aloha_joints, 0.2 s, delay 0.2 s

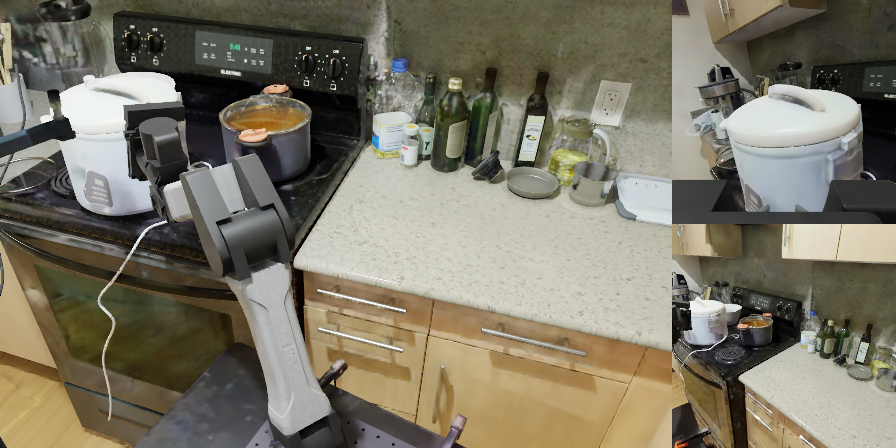R joints 62 118 86 34 1 8, 293 557 708, 48 87 4, 87 -47 -14, 22. Camera -316 -201 1189, 71 40 -58, 49 -87 0
[1.081, 2.059, 1.509, 0.590, 0.016, 0.142, 0.30]

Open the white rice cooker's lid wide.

[1.069, 2.100, 1.569, 0.566, 0.042, 0.498, 0.29]
